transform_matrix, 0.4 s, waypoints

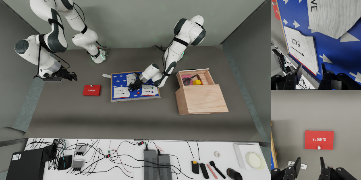R 500 -508 395, 0 0 -100, 0 -100 0, 43. L 521 -49 168, 37 -66 -66, -6 69 -72, 44. Camera 833 38 1054, -33 -4 -94, 0 100 -4
right matrix: 1.000 -0.002 -0.002 0.500 -0.002 -1.000 0.002 -0.508 -0.002 -0.002 -1.000 0.395; gripper: 0.043
left matrix: -0.927 -0.057 0.370 0.521 -0.304 0.691 -0.656 -0.049 -0.219 -0.721 -0.658 0.168; gripper: 0.044

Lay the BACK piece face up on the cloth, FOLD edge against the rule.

right matrix: 1.000 0.017 0.001 0.489 0.017 -1.000 0.000 -0.420 0.001 0.000 -1.000 0.344; gripper: 0.044
left matrix: -0.902 -0.236 0.361 0.547 -0.421 0.662 -0.620 0.011 -0.093 -0.711 -0.697 0.237
